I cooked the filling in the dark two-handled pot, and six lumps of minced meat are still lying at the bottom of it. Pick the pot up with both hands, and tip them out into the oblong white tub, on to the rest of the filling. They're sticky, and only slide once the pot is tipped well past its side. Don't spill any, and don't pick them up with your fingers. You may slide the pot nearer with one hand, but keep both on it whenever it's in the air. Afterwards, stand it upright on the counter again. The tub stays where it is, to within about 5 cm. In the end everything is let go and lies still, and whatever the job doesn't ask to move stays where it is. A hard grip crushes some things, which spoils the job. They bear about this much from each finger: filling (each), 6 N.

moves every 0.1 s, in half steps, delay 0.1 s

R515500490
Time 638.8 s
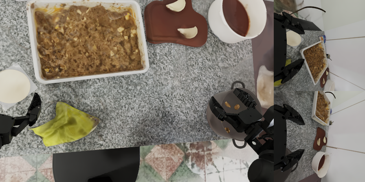C571 R634665270474560576595501531106e633651149 L468664267519558580598498479106e477652146

R530500483498504501500
R557504467496508500492
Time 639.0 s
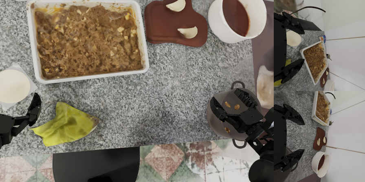C571 R636664269475560576595501530106e634651148 L468664267519558580598498479106e477652146

R572504457494508501492
R594508446494512501485
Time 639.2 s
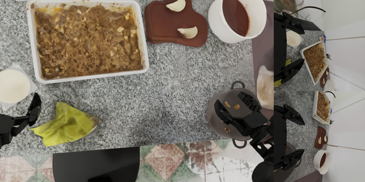C571 R645665263477562575596503527099e634649145 L468664267519558580598498479106e477652146

R605506441494514501488
R612510438492518502484e522470458
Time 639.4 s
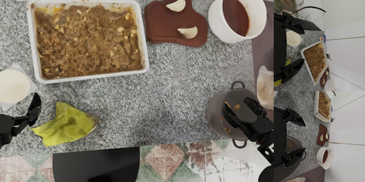C571 R655665257480563575597505522090e635647141 L468664267519558580598498479106e477652146

R613510439492518502488e526468462
R616512438488518499482
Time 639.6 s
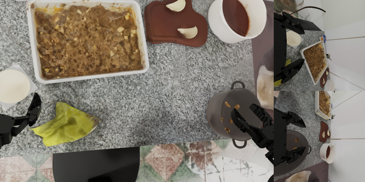C571 R666666251484565574598506516081e637644138 L468664267519558580598498479106e477652146

R611512440489518501487
R608514444490520503478
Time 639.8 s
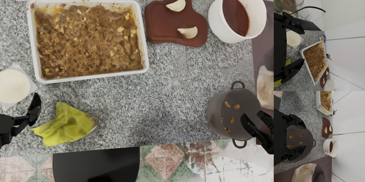C571 R674667247487567573599507512073e639643137 L468664267519558580598498479106e477652146

R608518444490522503483
R605524450486524503478
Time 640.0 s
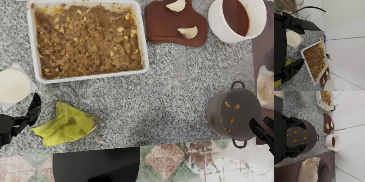C571 R685669241492569572600508504060e641641136 L468664267519558580598498479106e477652146

R600532454484528504485
R576534473486526503491
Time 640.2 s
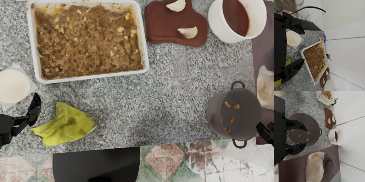C571 R697673236499575567599509491048e645640138 L468664267519558580598498479106e477652146

R552536488487526504500
R526528503490518503500
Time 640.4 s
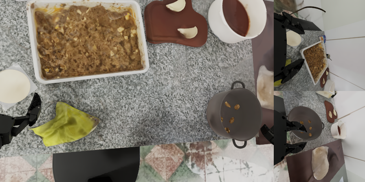C571 R701676234503577564598510483046e646640139 L468664267519558580598498479106e477652146

R511520508495512503500
R502510508498506501500
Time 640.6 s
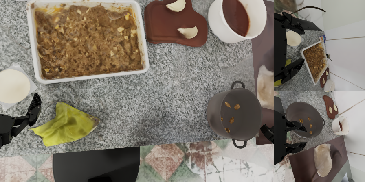C571 R702679235505579562597510479046e647641142 L468664267519558580598498479106e477652146

R502502504
Re504494496
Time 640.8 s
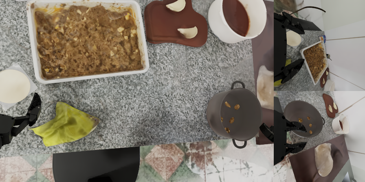C571 R702679236506579562597510478046e647641142 L468664267519558580598498479106e477652146

hold
hold
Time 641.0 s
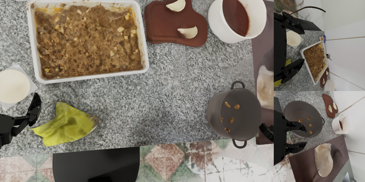C571 R702679236506579562597510478046e647641142 L468664267519558580598498479106e477652146

hold
hold
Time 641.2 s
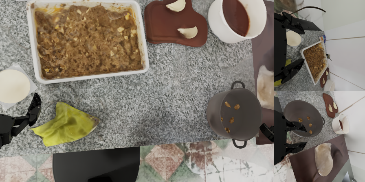C571 R702679235506579561597510478046e647641142 L468664267519558580598498479106e477652146

hold
R500514513
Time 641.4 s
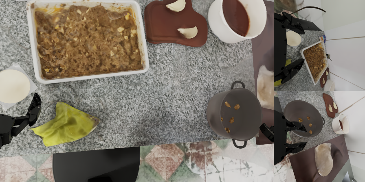C571 R703679236506579561597510478046e647641142 L468664267519558580598498479106e477652146

R503528523
R499540534499500503494
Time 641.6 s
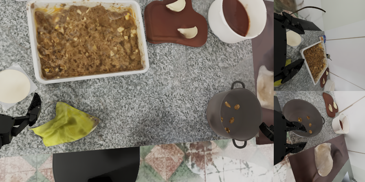C571 R703681238506579561597510478046e647642143 L468664267519558580598498479106e477652146

R502546539498500501494
R501538533500500500488
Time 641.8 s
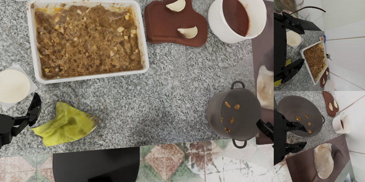C571 R703686241506579561597510478042e648643146 L468664267519558580598498479106e477652146

R499530525501500502491
R500518513501500502486
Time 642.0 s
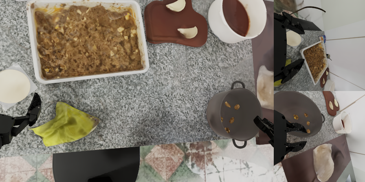C571 R703689244506579561597510478033e647644148 L468664267519558580598498479106e477652146

R498512510500500500489
R500506504500500500469
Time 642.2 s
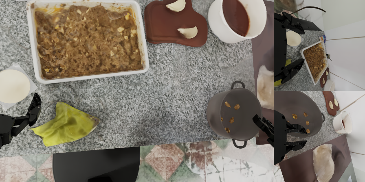C571 R703690245506579561597510478027e647645149 L468664267519558580598498479106e477652146

R499506503500500500473
R499504503500500500484
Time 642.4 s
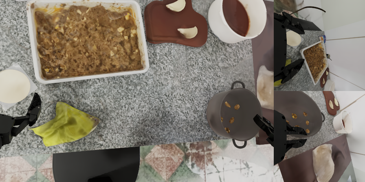C571 R704690245506579561597510478007e647645149 L468664267519558580598498479106e477652146

R498502501501500502494
R498502501501500502494
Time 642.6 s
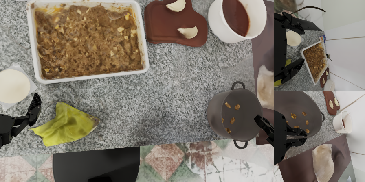C571 R704690245506579561597509478007e647645149 L468664267519558580598498479106e477652146

R497502499501500502494
R497502499
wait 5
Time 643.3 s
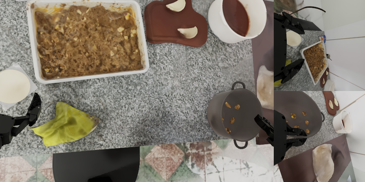C571 R704690245506578562597510478007e647645149 L468664267519558580598498479106e477652146

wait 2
R486502503
R475502504498496501494
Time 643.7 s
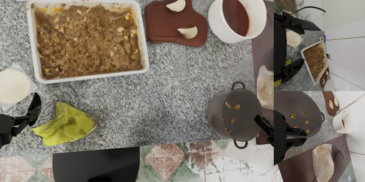C571 R703690246506578562597510478008e647645149 L468664267519558580598498479106e477652146

R453502508498492501494
R437502509498490501494
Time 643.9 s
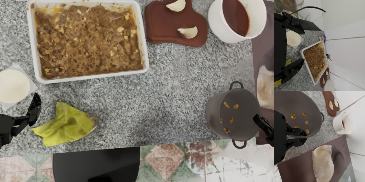C571 R698690247504579562598510481008e645645148 L468664267519558580598498479106e477652146

R418502514500486500494
R406502518499484498493
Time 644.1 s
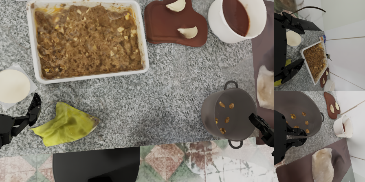C571 R692690248502578562598510484008e644646147 L468664267519558580598498479106e477652146

R394502524498478501493
R500500500500500500493
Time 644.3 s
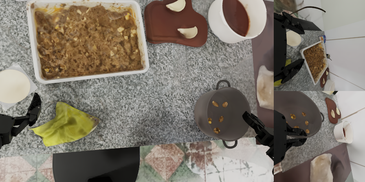C571 R685690249500579562599509489008e642646147 L468664267519558580598498479106e477652146

R500500500500500500494
R537500488496506493493
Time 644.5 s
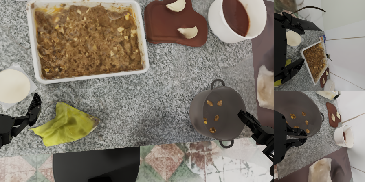C571 R686690249499578562599511488008e642646146 L468664267519558580598498479106e477652146

R505500497
R505500497
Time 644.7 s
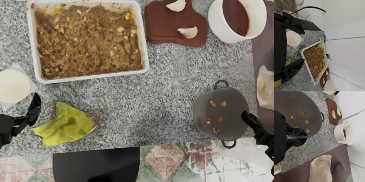C571 R685690249498579562599511489008e643646147 L468664267519558580598498479106e477652146

R505500497
R505500497
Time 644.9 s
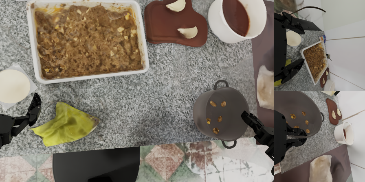C571 R685690249498579562599511489008e643646146 L468664267519558580598498479106e477652146

R499496498500500496493
R493494499
R476494505500496496494
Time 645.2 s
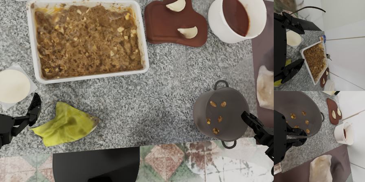C571 R684690249500579561599509489008e642646146 L468664267519558580598498479106e477652146

R461492511500492496494
R441492516501488497494
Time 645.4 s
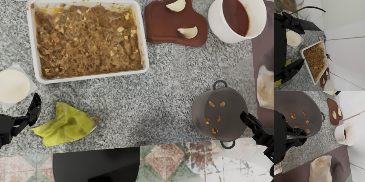C571 R681690249499579561599508491007e642646145 L468664267519558580598498479106e477652146

R432494520502484499494
R419494525502480499494
